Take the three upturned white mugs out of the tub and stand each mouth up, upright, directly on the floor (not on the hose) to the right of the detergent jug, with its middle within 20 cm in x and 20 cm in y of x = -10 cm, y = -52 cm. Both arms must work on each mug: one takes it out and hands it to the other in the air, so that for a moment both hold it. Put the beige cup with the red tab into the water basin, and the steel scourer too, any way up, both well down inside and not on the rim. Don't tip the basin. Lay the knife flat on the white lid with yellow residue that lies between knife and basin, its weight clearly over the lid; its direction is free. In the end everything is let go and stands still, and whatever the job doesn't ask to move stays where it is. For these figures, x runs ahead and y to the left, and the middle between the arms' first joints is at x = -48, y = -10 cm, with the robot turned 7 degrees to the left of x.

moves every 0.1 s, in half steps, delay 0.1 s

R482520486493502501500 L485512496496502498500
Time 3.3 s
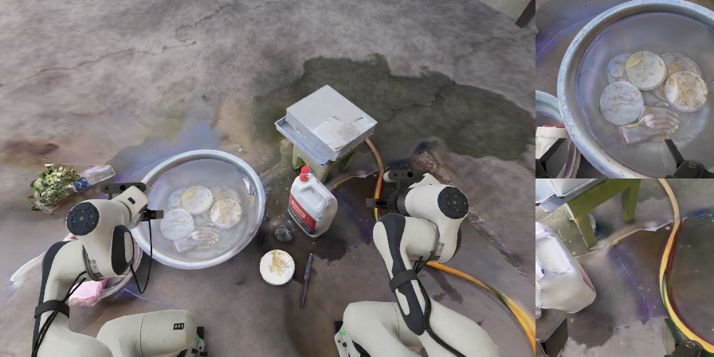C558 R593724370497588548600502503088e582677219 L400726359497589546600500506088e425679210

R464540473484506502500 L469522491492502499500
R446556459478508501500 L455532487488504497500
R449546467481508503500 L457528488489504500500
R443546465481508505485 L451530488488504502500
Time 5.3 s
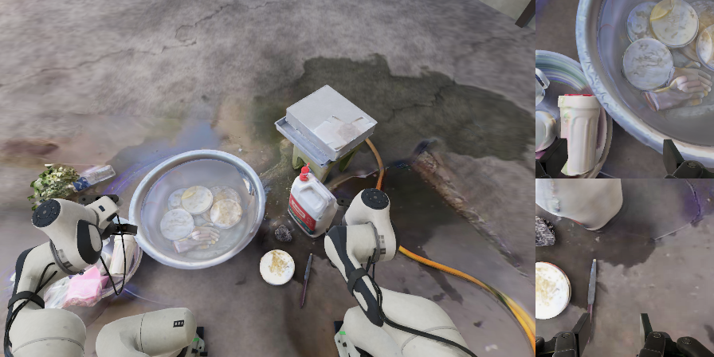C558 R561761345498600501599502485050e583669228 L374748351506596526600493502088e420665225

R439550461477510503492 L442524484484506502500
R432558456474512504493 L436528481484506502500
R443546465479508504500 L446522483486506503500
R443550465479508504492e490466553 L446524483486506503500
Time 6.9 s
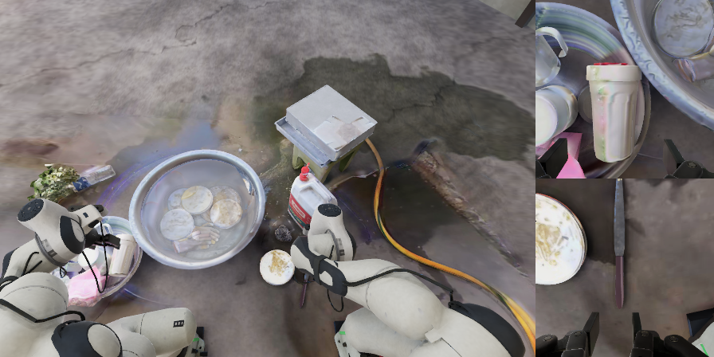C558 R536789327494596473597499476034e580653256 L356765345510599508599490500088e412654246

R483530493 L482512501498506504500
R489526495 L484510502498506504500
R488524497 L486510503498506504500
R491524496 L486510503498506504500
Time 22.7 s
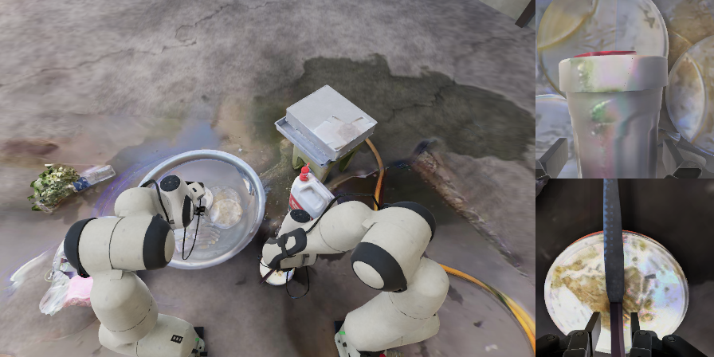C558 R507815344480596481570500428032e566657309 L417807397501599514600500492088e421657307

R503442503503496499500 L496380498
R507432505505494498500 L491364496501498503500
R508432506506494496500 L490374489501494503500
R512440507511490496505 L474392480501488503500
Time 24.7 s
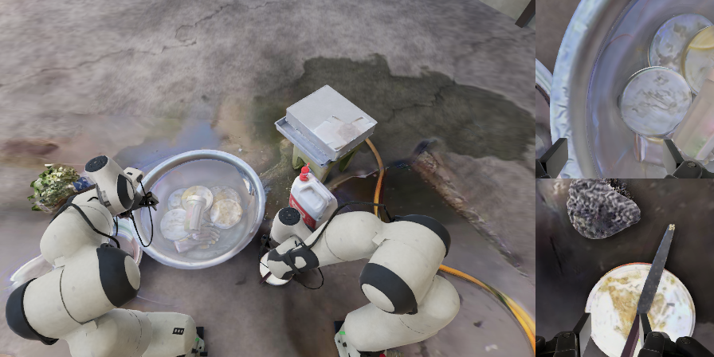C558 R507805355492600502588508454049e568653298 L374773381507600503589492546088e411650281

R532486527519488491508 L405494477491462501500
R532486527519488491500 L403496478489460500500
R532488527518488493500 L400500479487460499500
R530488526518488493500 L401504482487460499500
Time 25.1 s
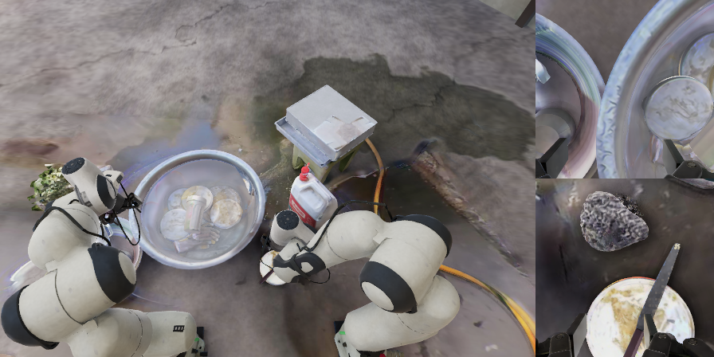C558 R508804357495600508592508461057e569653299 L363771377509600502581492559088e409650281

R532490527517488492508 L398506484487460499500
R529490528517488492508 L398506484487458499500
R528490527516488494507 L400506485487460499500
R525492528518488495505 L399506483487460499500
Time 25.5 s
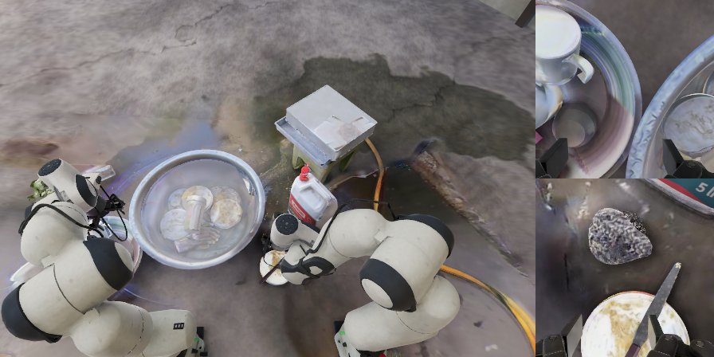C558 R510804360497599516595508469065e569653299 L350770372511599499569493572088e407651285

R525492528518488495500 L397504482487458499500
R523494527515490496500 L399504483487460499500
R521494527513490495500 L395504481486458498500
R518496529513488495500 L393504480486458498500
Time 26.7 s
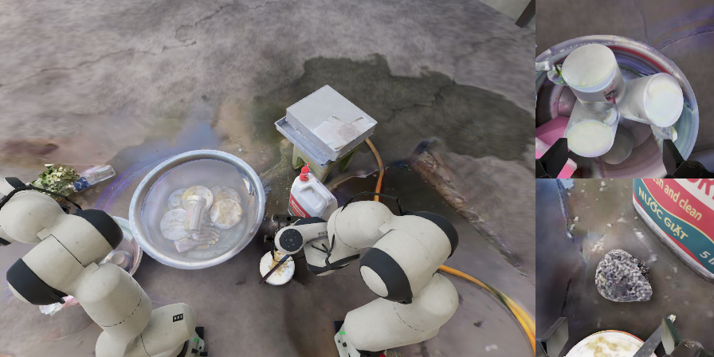C558 R514803369498593537600505493087e571654303 L311767360522598497523498597088e394660304

R509508539514490493500 L398524478483462499500
R508508536512492492500 L413528480485466500500
R507510534509494493500 L438540487487474501500
R504508530509496495500 L462546492488482502500
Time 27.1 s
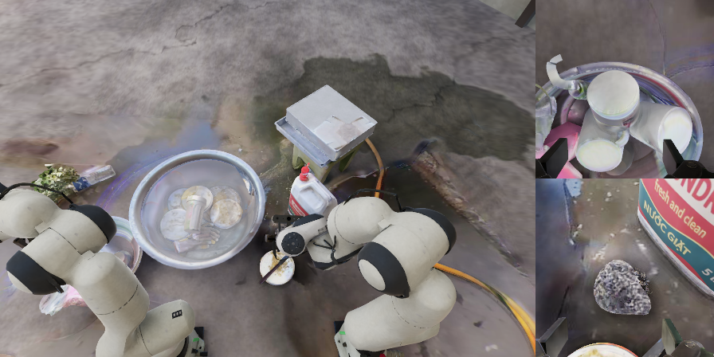C558 R515804372498591542600503499087e571654305 L299768356525597497508501600088e387666309

R505506528509496495500 L479548498490488502500
R504504526508498497500 L486544498490490502500
R505504524508500497500 L486538498491490505500
R505502524508500497500 L484534497493490506500
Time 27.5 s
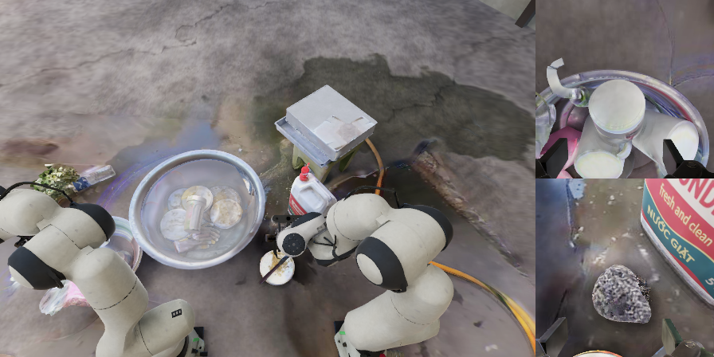C558 R515806373497590544600502502087e571655308 L298773355527596496505503600088e384669312

R505502524506500496500 L483534499495490507500
R503502523506500496500 L486534498495490507500
R503502523506500496500 L486536496495490507500
R504500521506500496500 L487534494493490506500
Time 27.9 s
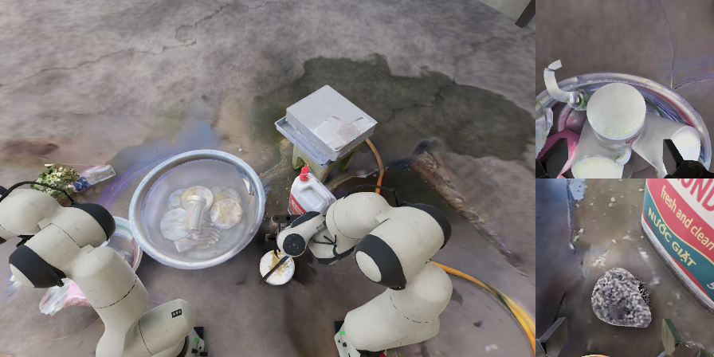C558 R515806375497589545600502504087e570656309 L298776355526596495504504600088e383670313

R505500519506502496500 L489528495493492506500
R505498518506502496500 L488524497495492507500
R504496515506502496500 L487520499495492507500
R504496515505502498500 L488518497495492507500
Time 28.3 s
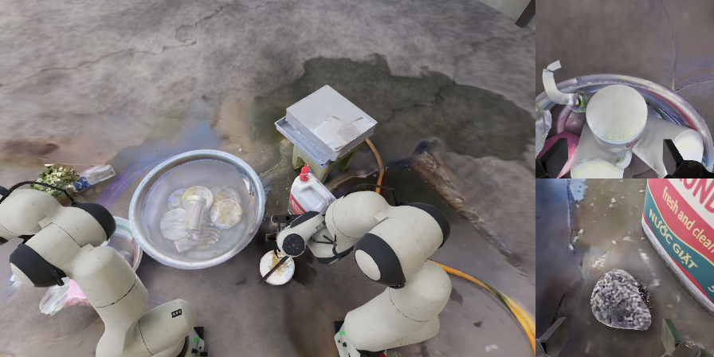C558 R515807375497589545600501504087e570656310 L298777355526596495504504600088e383670314

R504496515505502498500 L488518497496492505500
R505496518505502498500 L488518497496492505500
R505496518505502498500 L488518497495492507500
R505496518505502498500 L487518494495492507500
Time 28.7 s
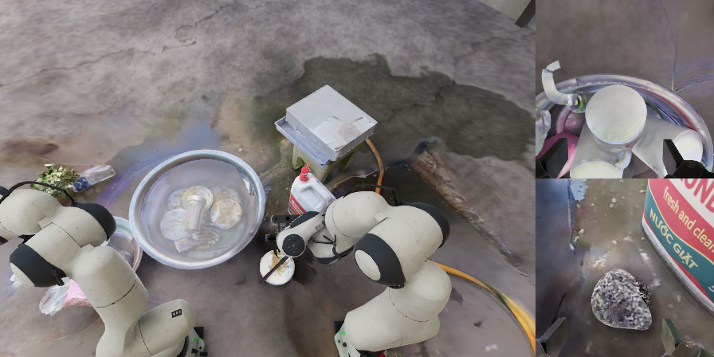C558 R515807375497589545600501504087e570656310 L298777355526596495504504600088e383670314

R506496516 L487518494495492507500
R504496515 L489518495496492505500
R504496515 L489518495496492505500
R504496515 L489518495496492505500
R504496515 L489518495494492504500
R504496515 L489518495494492504500
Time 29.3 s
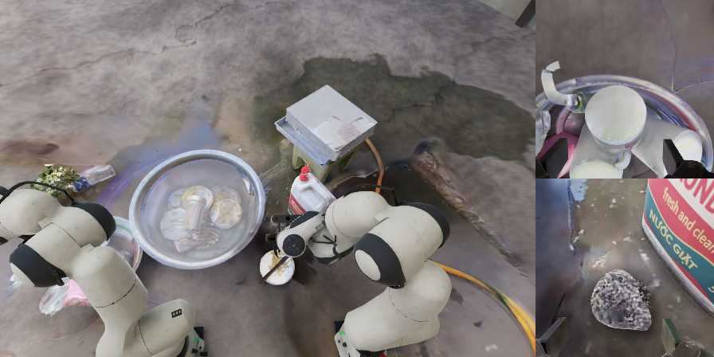C558 R515807375497589546600501504087e570656310 L298777355526596495503504600088e383670314

R505496513 L489516495496494505500
R502498510 L488514497496494505500
R502500505 L488512497496494505500
L491512496496494505500
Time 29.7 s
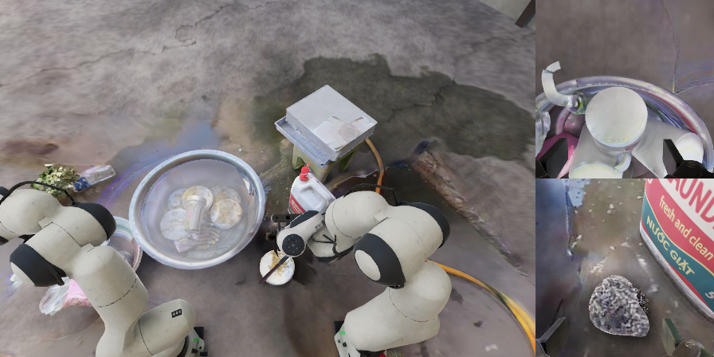C558 R516806377498588547600500504087e570656310 L297778355526596495502504600088e383670314

L491512496496494505500
L491512496496494505500
L491512496496496505500
L491512496496496505500
L491512496496496505500
L491512496496496505500
L491512496496496505500
L493510497497496503500
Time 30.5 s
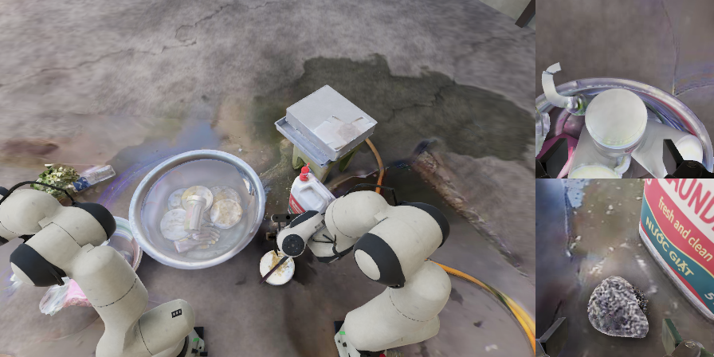C558 R516806377498588547600500503087e570656310 L297778355525597495501505600088e383670314

L495506496
L497502497
L498500499
hold
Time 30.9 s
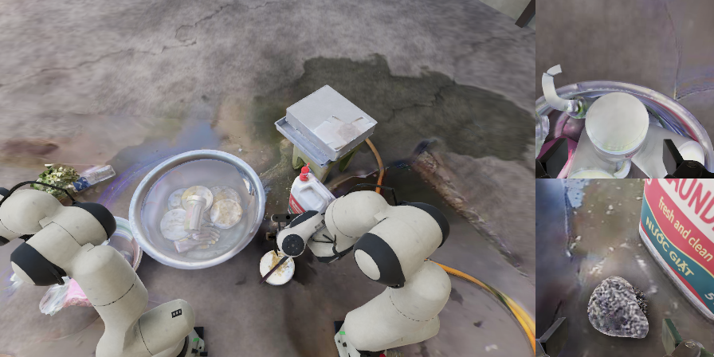C558 R516806377498588547600500503087e570656310 L296780355525597495500505600088e383671315

hold
R499518508 L504520495
R497536516 L511540494
R497548523 L517558492
R494556524 L520566493
R493544517 L515548496
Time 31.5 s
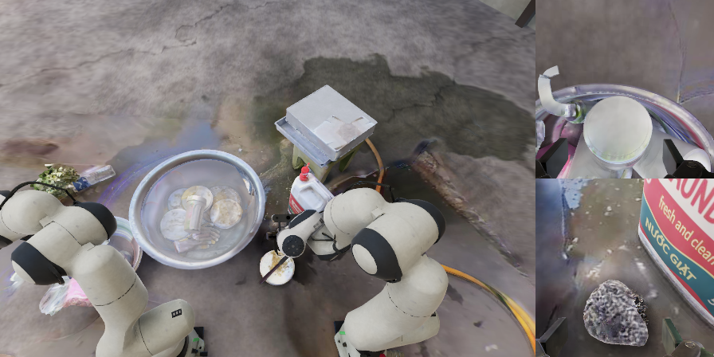C558 R516810379499587549600500503087e569658314 L297785354524597494499506600088e383671315

R492538514 L513540499
R493528512 L513532501
R495520511 L512530503
R497512507 L510522502
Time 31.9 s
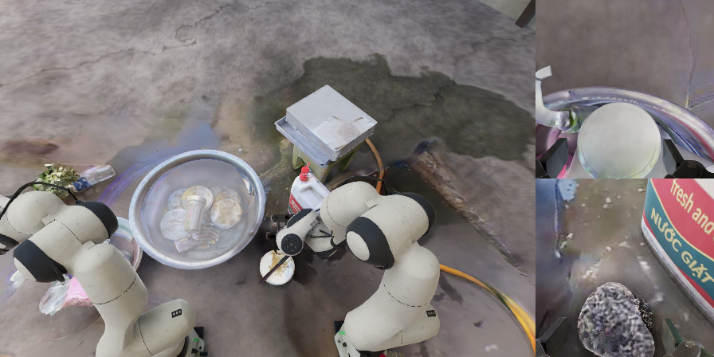C558 R515816381499588547600500503087e568662321 L299791353524597493499508600088e382673317

R499510506 L510522502
R499510506 L507520503
R500510504 L507520503
R500510504 L509520504
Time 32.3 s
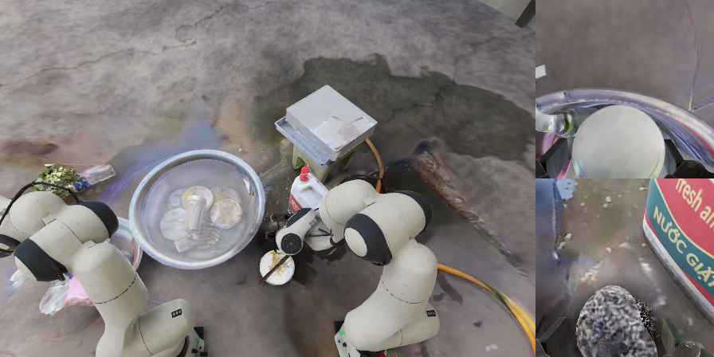C558 R515818383499588548600500503087e568664324 L300795353524597493499508600088e382673317

R500512504 L509520504
R500512504 L507520503
R498508504 L507514503
R499506502 L506510502
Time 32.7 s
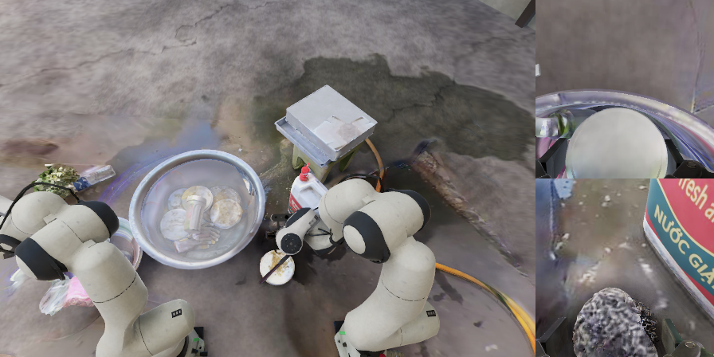C558 R515819384499588548600500503087e568665325 L301798353524597493498508600088e382674318

L503504503
L503502503
L503502503
L503502503
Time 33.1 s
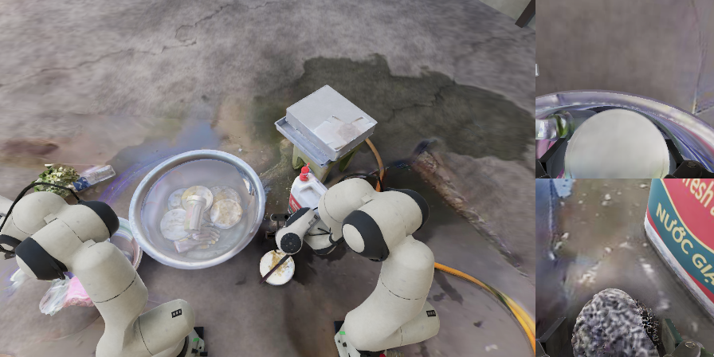C558 R515820384499588547600500503087e568665326 L301798353524597493498508600088e382674318

L503502503
L503502503
hold
hold
hold
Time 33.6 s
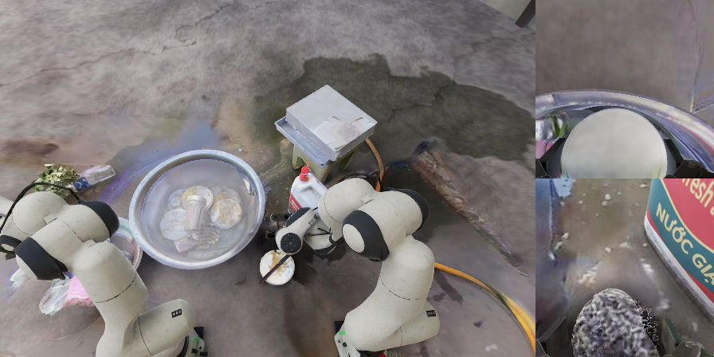C558 R515820384499588547600500503087e568665326 L301798353524597494499506600088e382674318

hold
hold
hold
R501498498500500500460 L499498497497500501460
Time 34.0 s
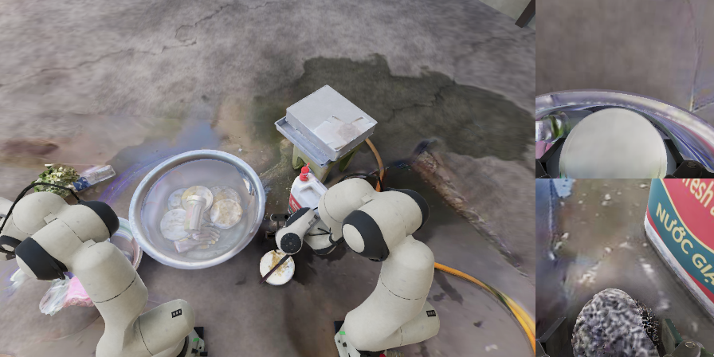C558 R515820384499588547600500503087e568665326 L301798353524597494500506600088e382674318

R501498498500500500460 L500498500497500501460
R501498498500500500460 L500498500497500501460
R501498498500500500460 L500498500497500501460
R501498498500500500460 L500498500497500501460
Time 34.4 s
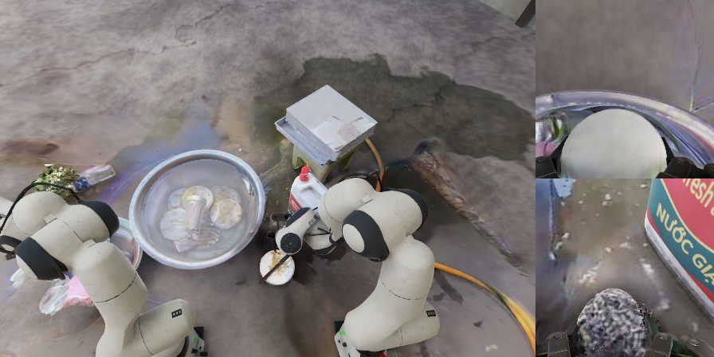C558 R515820384499588547600500503059e568665326 L301798353524597494500506600077e382674318

R501498498500500500460 L501498498497500501460
R501498498500500500460
hold
hold
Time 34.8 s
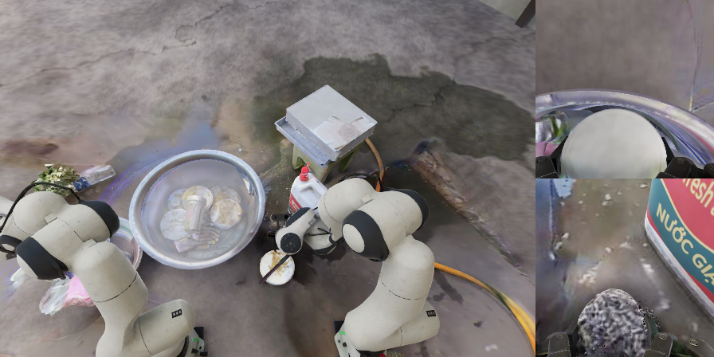C558 R515820384499588547600500503058e568665326 L301798354524597494500506600077e382674318

hold
hold
R503472484 L493486497
R503446468 L486474498
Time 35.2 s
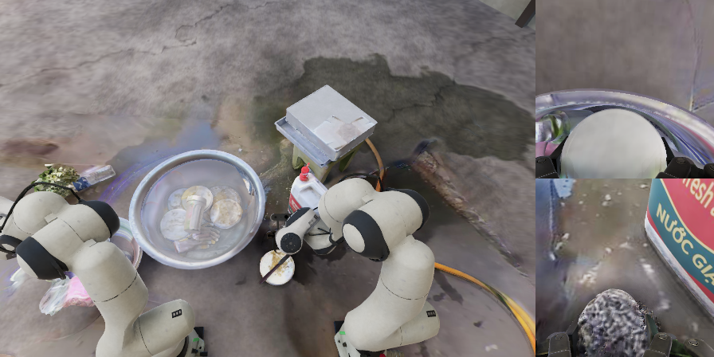C558 R515820384498588547600500503058e568665325 L301798354524597494500506600077e382674318

R504420456 L478462499
R507386442 L476438501
R513360434 L478420501
R516344428 L485402500
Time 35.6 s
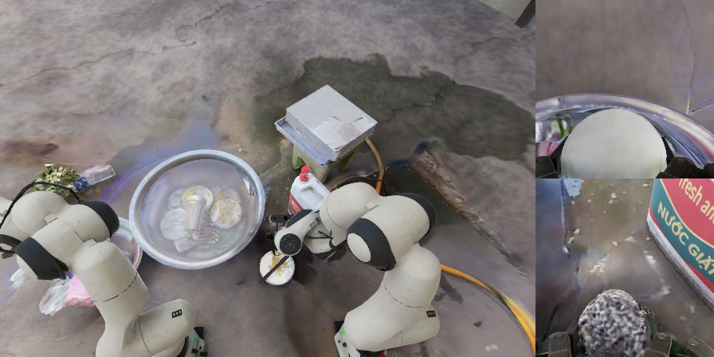C558 R513812378498589545600501503057e569660317 L298795354523597495500506600077e382674318

R519336425505498498490 L496390498497500497490
R506342435503494497490 L517386496
R491350446503492497490e561472282 L530386496498500495490
R458372467496484498490e557486357 L550406495498500490490
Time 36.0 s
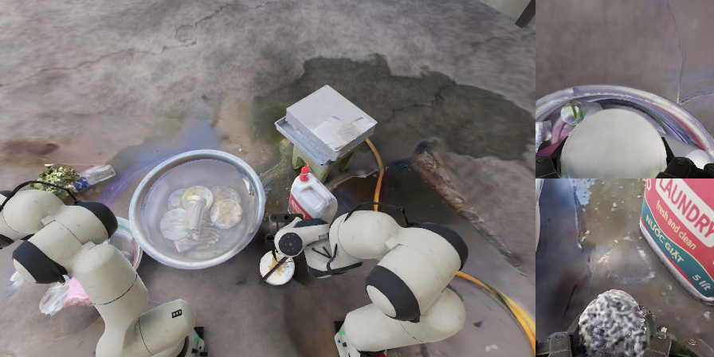C558 R514794369500590543600499502057e572651292 L297782355524597495500506600077e383671315

R434392487490480498490 L564424497497500488490
R420416503486478498490 L567444496496500489490
R410438516481478498490 L574458495494500489490
R402452525477478497490 L581464494495500487490
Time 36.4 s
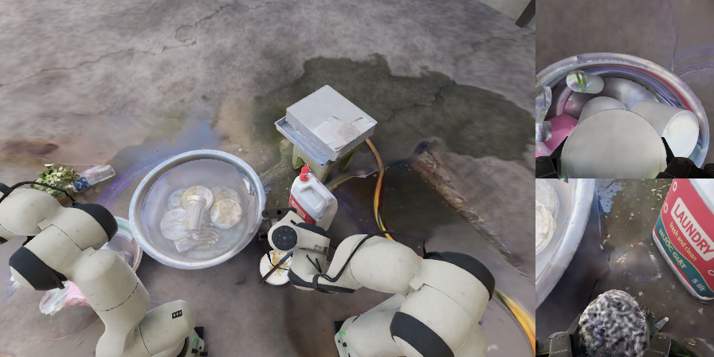C558 R507779366499591540599497511057e578650277 L305773356529595495501505600077e387667311

R396460529475476498490 L586464493495500487490
R387472530473476497490 L588462492495500487490
R382484532471474496490 L590460493497500486490
R383492530471476496490 L588458492497500486490
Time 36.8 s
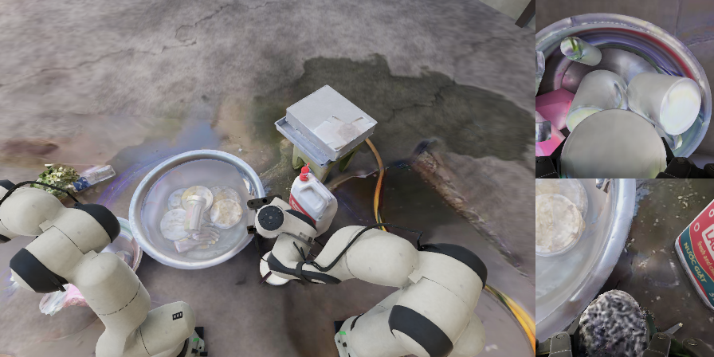C558 R496772368498595532598495521056e576650281 L315770357536593493501507600077e390664309

R380502531469476496490 L588458492497500486490
R377508532469474496490 L589458495497500488490
R377512532469474496490 L589460497497500488490
R377524532470476498490 L593460496497500488490
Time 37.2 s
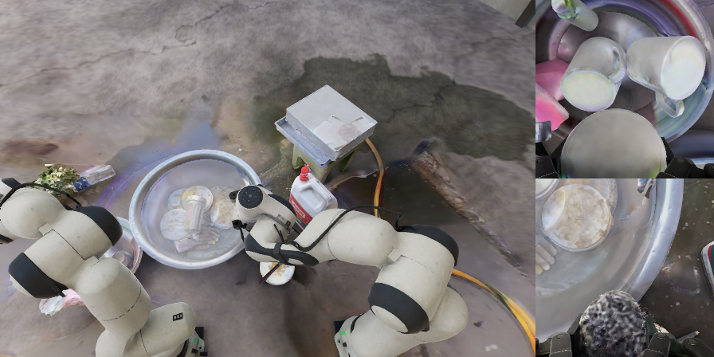C558 R483771372499598521594495532056e568652292 L327767358543590493502507600077e393661306

R378534530470476498490 L596458495497500486490
R389538524472478499490 L587460494497500486490
R398554519475480498490 L591458496497500486490
R404566515478482499490 L597456498500498485490
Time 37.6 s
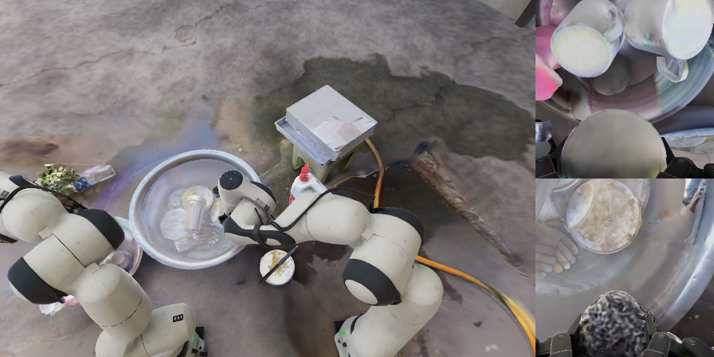C558 R470774376500600510591496542056e559657304 L338764358549587491503508600077e396659303

R419562511482484501490 L585460500499498487490
R434574507486488503490 L586460502501498487490
R447582506488492502490 L587458505502496486490
R456584505490492502490 L589458506502496486490
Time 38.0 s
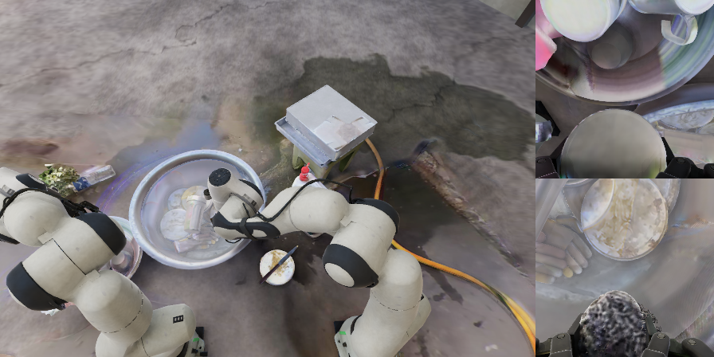C558 R462786377502600502588497547056e550665314 L350761358555583489505510599077e398657299

R458592506494494504490 L592458509503496484490
R459596509498494506490 L592458509503496484490
R463596510498494504490 L588458507502496486490
R468574513501494503490 L569462506501494487490
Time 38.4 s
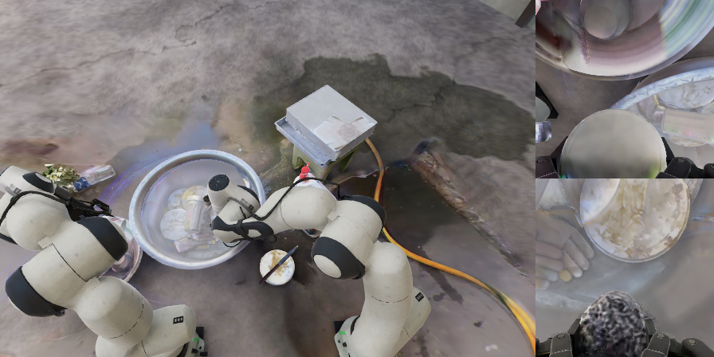C558 R460797376501600499588499547056e546670319 L360759359560579489506510599077e400655296

R471564516501494503490 L561464505502494490490
R474554519504496502490 L555464504502494490490
R477548518504496502490 L553466503502496490490
R477544518506496502490 L549466503501496492490
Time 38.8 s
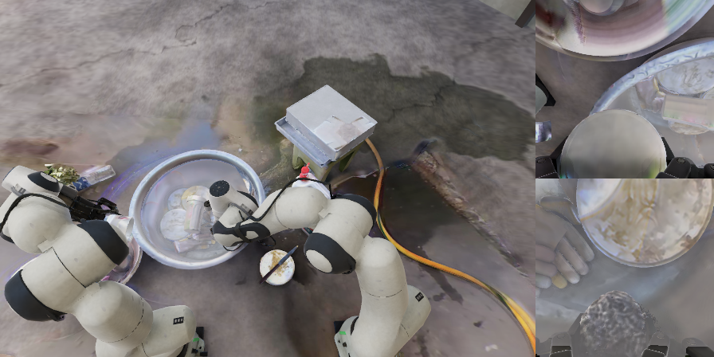C558 R459807376501600498588500548055e543674323 L367757360563577488506510599077e402654294

R478540517506496502490 L543468506501496492490
R480534517504496502490 L539470506502496494490
R480532517 L535470504502496494490
R480530517 L533470503502494494490
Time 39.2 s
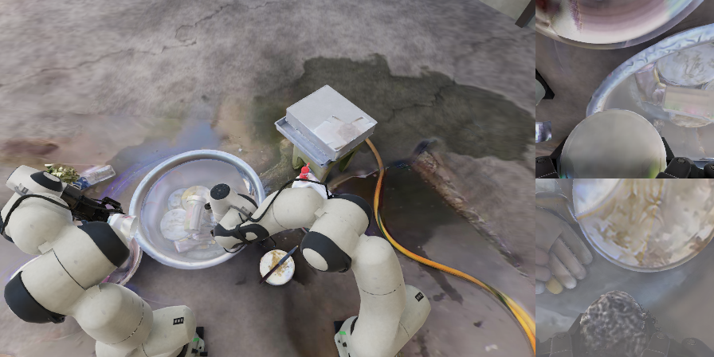C558 R458812376501600497587501548055e542677325 L371756360565575488507510599077e402654293

R480530517 L533470503502494494490
R480530517506498501490 L533470503502494494490
R481524518506498501490 L530470502502496494490
R482518516 L525472502
